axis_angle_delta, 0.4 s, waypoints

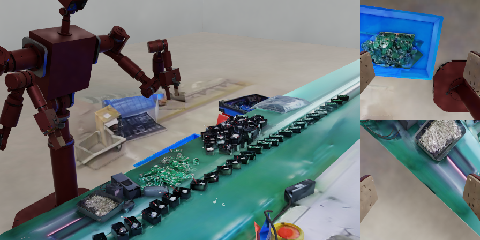R 488 -413 227, 46 3 -89, 57 -78 27, 74. L 471 412 218, 16 1 -99, 0 -100 -1, 74. Base. Head 0 40. Camera 1660 -1374 854, -51 79 -34, 84 54 0

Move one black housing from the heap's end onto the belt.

right rotation: -0.77 -0.64 0.02 0.1
left position: 0.0 0.0 0.0; rotation: -0.21 -0.90 -0.39 0.1
base: 2.0 0.4 -2.0
